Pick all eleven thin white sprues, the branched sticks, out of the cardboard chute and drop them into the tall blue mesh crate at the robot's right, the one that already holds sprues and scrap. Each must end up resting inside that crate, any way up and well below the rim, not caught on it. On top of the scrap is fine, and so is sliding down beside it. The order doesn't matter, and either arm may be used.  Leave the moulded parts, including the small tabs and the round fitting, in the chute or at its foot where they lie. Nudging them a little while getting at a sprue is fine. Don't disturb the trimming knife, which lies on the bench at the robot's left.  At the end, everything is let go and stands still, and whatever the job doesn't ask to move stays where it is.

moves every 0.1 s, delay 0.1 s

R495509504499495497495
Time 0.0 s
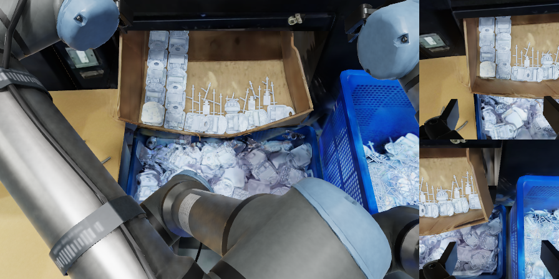C557 R580599377501588548600500497088 L440594383500586552600503496088

R489519509498490493495
R481533516497482488487
R476540520497479485492
R473548523496474482482
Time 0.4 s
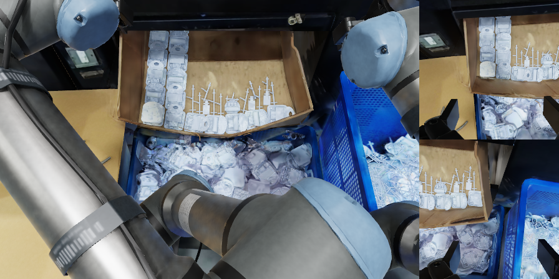C557 R576607381503589546599490512078 L440594383500586552600503496088

R473550525496473481490
R474551526495472480480
R475550526496472481490
R477550526495472481480
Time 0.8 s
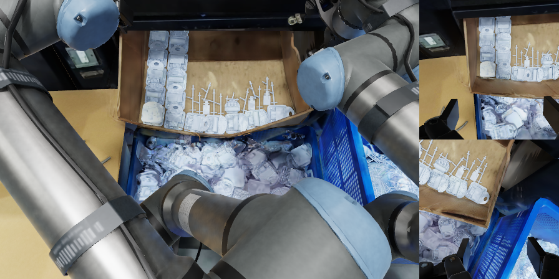C557 R566625390509589544584469545059 L440594383500586552600503496088

R479549526496472481489
R481548527495472480480
R482547527496472480490
R484547528495472480480
